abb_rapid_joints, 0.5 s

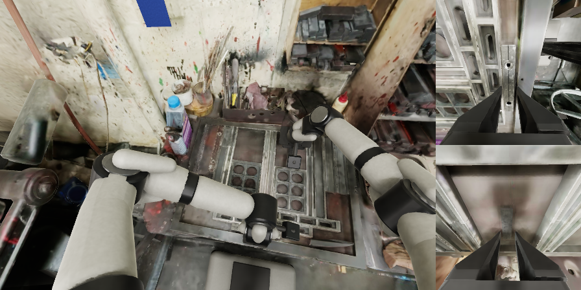R joints -55 10 -54 -48 -77 -50 -42, 559 -85 14, 22 -1 -98, 3 100 0, 27. L joints -67 26 -98 -117 59 67 6, 236 19 29, 0 1 -100, -100 2 0, 28. Camera 123 43 735, 48 17 -86, 17 -98 -10
T_ROB_R: MoveAbsJ [-55.2,10.2,-54.5,-48.2,-77.4,-50.0,-42.2], vmax, fine, tool0;
T_ROB_R: g_MoveTo 26.7;
T_ROB_L: MoveAbsJ [-67.5,25.8,-97.8,-117.3,58.6,66.8,5.7], vmax, fine, tool0;
T_ROB_L: g_MoveTo 27.6;

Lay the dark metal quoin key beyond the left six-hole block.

T_ROB_R: MoveAbsJ [-60.9,23.9,-62.2,-68.4,-67.3,-41.2,-46.3], vmax, fine, tool0;
T_ROB_R: g_MoveTo 28.0;
T_ROB_L: MoveAbsJ [-71.3,27.7,-95.6,-121.5,62.7,68.8,6.1], vmax, fine, tool0;
T_ROB_L: g_MoveTo 27.1;
